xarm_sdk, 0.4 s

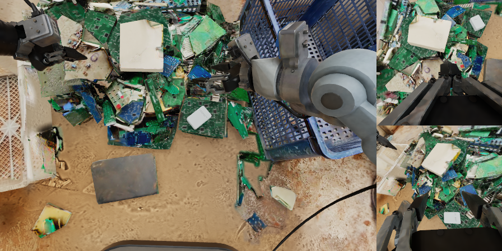R 526 -52 330, 34 62 -71, 68 -69 -27, 69. L 548 247 328, 28 -48 -83, -92 -37 -10, 0. Camera 301 8 796, 19 -5 -98, 4 -100 6
right.set_servo_cartesian([526.5, -52.0, 330.2, -159.3, -40.7, 30.8])
right.set_gripper_position(582)
left.set_servo_cartesian([548.2, 246.6, 328.5, -172.9, -33.4, -72.3])
left.set_gripper_position(0)

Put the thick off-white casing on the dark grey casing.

right.set_servo_cartesian([604.3, 26.2, 281.9, -155.5, -35.7, 37.0])
right.set_gripper_position(583)
left.set_servo_cartesian([626.2, 221.4, 287.2, -172.2, -27.8, -86.5])
